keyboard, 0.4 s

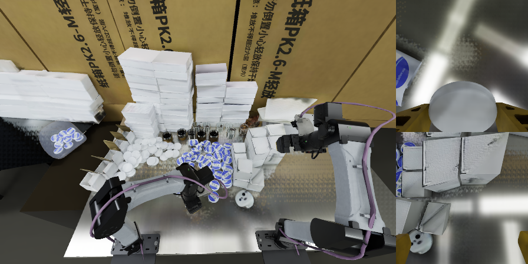R 362 519 372, -2 88 47, 100 1 2, 94. L -57 750 238, -1 100 -3, 49 -2 -87, 54. Camera 826, -2 75 66, 100 3 0

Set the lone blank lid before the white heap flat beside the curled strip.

L> d24 f34 s14 x6
